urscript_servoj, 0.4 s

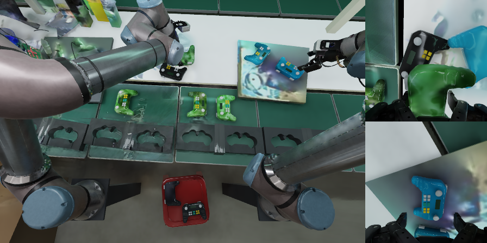R joints 51 -72 106 -133 -66 -90, 614 -581 132, 37 24 -90, -78 61 -16, 88. L joints 54 -54 81 -130 -106 51, 648 8 109, 1 -35 -93, 100 4 0, 72. Camera 85 0 757, 33 0 -94, 0 -100 0
servoj([0.8963, -1.2522, 1.8497, -2.3205, -1.1527, -1.5713]) # right
rq_move(0) # right
servoj([0.9458, -0.9396, 1.4180, -2.2770, -1.8487, 0.8844]) # left
rq_move(46) # left

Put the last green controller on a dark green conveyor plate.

servoj([0.9158, -1.2468, 1.9599, -2.5064, -1.8675, 0.9187]) # left
rq_move(164) # left
